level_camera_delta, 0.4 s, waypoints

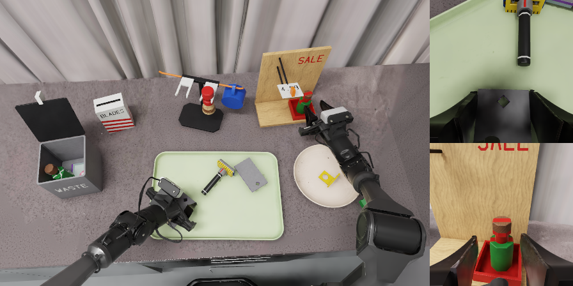R 284 748 504, -29 13 95, 96 -1 29, 45. L -105 830 241, 40 77 50, 78 0 -63, 56. Camera 848, -2 89 46, 100 2 0

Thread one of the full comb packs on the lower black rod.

R500501500499501499501 L500497501500501500489
